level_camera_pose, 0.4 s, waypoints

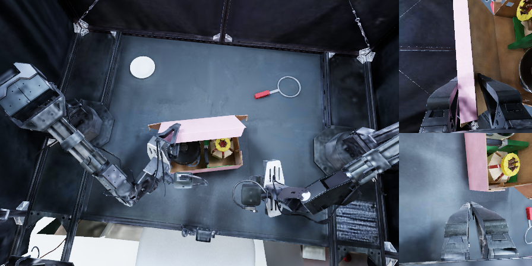R 171 775 86, -39 86 33, -4 -38 92, 0. L -53 679 211, 50 22 83, 2 96 -27, 28. Camera 897, 1 96 29, 100 -1 0
R543694271461586533496462592000 L487670303550522583502596473028

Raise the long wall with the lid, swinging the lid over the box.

R554690276460589520492475597000 L487672302550520584502597476060
